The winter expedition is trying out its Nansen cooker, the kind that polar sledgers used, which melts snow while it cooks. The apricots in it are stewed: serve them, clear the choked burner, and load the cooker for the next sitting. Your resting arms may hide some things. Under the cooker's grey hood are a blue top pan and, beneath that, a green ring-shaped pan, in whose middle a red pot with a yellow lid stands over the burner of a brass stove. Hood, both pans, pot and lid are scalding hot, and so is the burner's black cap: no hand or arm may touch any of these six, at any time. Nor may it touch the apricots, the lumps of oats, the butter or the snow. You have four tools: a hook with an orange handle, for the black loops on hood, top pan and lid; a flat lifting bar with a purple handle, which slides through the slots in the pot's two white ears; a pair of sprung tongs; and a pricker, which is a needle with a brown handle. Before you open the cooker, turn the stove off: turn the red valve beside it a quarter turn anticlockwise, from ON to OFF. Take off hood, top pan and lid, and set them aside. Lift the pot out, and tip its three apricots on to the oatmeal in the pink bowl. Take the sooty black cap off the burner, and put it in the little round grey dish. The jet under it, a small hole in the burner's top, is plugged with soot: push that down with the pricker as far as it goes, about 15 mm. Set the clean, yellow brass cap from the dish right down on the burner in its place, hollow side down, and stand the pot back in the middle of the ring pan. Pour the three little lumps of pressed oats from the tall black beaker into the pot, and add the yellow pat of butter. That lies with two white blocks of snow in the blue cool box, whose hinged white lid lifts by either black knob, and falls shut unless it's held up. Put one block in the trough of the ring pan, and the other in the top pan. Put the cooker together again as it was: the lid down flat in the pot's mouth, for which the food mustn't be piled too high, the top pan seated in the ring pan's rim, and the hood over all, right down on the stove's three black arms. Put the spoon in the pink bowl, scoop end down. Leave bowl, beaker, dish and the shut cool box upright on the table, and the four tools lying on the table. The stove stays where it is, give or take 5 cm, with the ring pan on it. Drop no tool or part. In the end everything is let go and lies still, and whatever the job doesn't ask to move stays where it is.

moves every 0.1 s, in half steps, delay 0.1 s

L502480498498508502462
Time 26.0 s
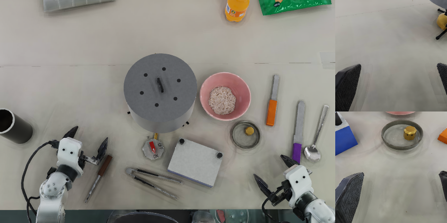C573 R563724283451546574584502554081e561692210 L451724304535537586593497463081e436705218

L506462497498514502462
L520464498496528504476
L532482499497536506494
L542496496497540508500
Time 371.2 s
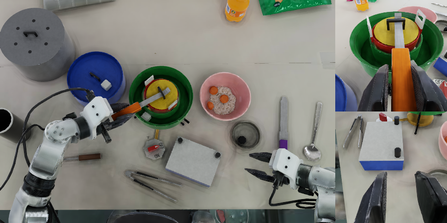C573 R547708282418548532536501593030e572677223 L478702313581538545548500412020e426694251

L500506500
hold
hold
hold
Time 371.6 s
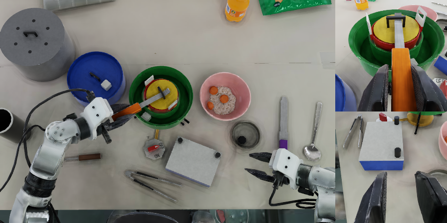C573 R547708282418548532536501593030e572677223 L478703313581538545548500412020e427694250

L502488502
L502478500
L500480500
L502484500
L500490500
L500490500
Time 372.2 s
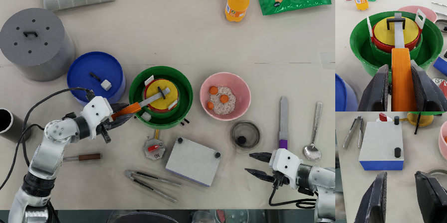C573 R547708282418548532536501593030e572677223 L478702313581539545548500413020e426694251

L500494500
L500498500
L500502500
L500506500
L500510500
L500512500
L500508500
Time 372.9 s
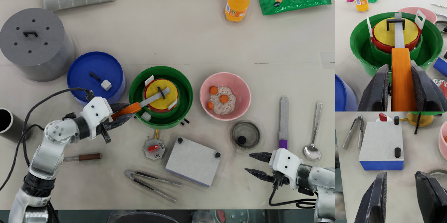C573 R547708282418548532536501593030e572677223 L478702313581538545548500412020e426694250

L500506500
L500504500
hold
L498494500
L498484500
L498484500
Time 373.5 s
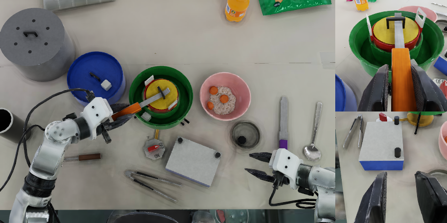C573 R547708282418548532536501593030e572677223 L478703313581538545548500413020e426694250

L502486500
L502492500
L500492500
L500496500
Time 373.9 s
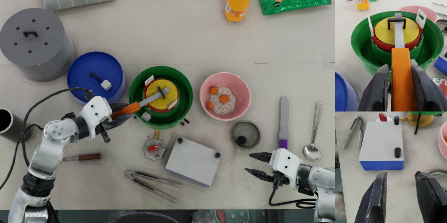C573 R547708282418548532536501593030e572677223 L478702313580539545549500413020e426694251

L500500500
L502504500
L500508500
L500512500
L500512500
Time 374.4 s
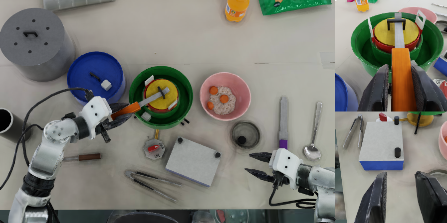C573 R547708282418548532536501593030e572677223 L478702313581538545548500412020e426694250

L498510500
L498508498
L498506498
L500504500
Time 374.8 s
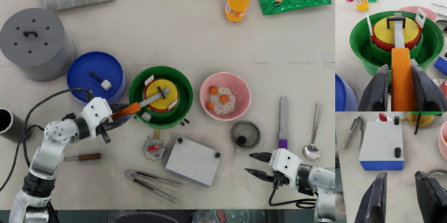C573 R547708282418548532536501593030e572677223 L478703313581538545548500412020e426694250

hold
hold
hold
hold
hold
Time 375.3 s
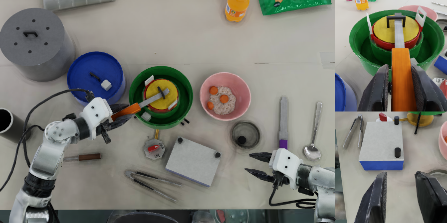C573 R547708282418548532536501593030e572677223 L478703313581538545548500412020e426694250

L500496500
L500490500
L500486500
L500480500
L500484500
L502488498
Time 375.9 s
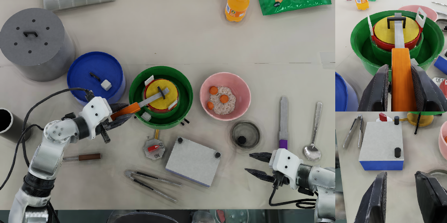C573 R547708282418548532536501593030e572677223 L478702313581539545548500412020e426694250

L500492498
L500492498
L500498498
L500502498
